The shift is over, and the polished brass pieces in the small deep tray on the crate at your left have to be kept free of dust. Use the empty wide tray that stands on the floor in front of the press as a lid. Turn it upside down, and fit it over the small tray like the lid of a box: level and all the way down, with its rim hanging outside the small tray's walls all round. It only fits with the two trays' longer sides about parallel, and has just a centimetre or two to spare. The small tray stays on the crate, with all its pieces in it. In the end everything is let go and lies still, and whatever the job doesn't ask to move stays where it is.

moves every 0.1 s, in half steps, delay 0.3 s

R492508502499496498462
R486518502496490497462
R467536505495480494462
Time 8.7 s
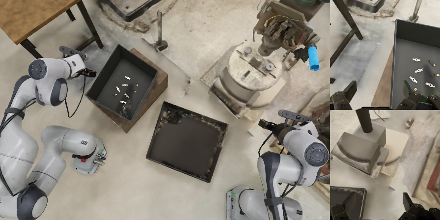C573 R622740306513587547595502470088e598696155 L399742376513588547595504468088e369697227

R453550509491470491477
R440564513490462489492
R434572516489458487500
R446560517490466489500
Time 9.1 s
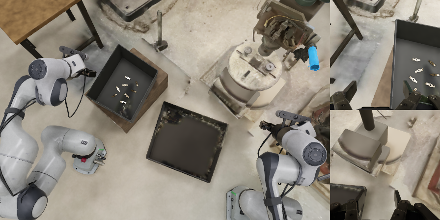C573 R619743306511588546597500477049e600696156 L399742376513588547595504468088e369697227

R446560517490464489500
R446562517489462487500
R452554516492466488500
R447560514489466487500
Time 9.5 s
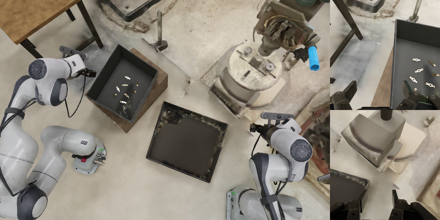C573 R610753307507590543600495495050e605692158 L399742376513588547595504468088e369697227

R443564516489462487500
R451554515491466486500
R448560516491464486500
R444566518489462487500
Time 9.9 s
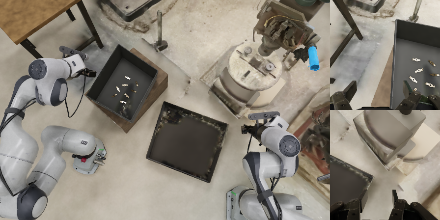C573 R602761308504592540599490512050e609687163 L399742376513588547595504468088e369697227

R452556516492466488500
R450564520489464487500
R449568523489460486500
R455556522489466487500
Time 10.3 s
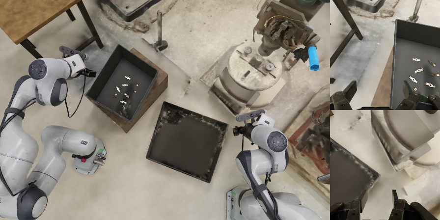C573 R596769309502593537595487528050e612682170 L399742376513588547595504468088e369697227

R453560532489464487500
R453562540489460486500
R460550541490466489500
R459558549488464488500
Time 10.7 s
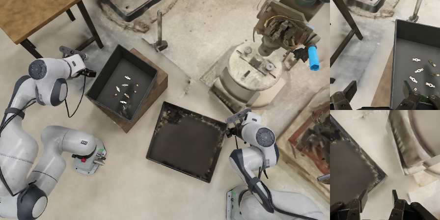C573 R589780311501595532587483546050e613675182 L399742376513588547595504468088e369697227

R457564554488460488500
R462554550490466489500
R460560555489464490500
R457566558488460488500
